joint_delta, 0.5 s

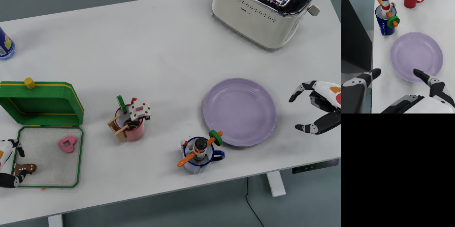R joints 84 -78 -25 94 -44 3 11, 403 -322 183, 7 67 -74, 100 -5 4, 55, tips -7 93 205, -9 170 212, -16 119 145, -37 124 145, -55 128 144. L joints -30 58 -37 -84 96 -6 -2, 424 327 79, -2 -32 -95, 99 -12 2, 36, tips -16 116 185, -12 180 186, 1 134 131, 21 141 129, 39 150 128. Camera 148 9 948, 37 -7 -93, -18 -98 0

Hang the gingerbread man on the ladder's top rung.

R500500500500500500500506t500501500i500499500m500500500 L495483512535523502489507t500500500i500500500
